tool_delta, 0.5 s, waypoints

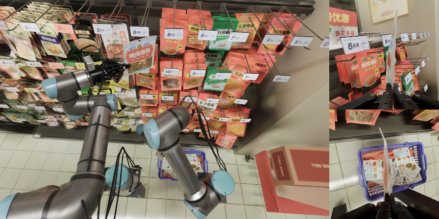R -28 1285 433, 37 92 -11, 89 -38 -23, 2. L -157 507 546, 82 14 56, 55 13 -83, 4. Camera 1941, 2 85 53, 100 -2 0

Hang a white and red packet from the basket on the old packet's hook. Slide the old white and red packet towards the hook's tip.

R500500500500500500499 L587538509504512427496
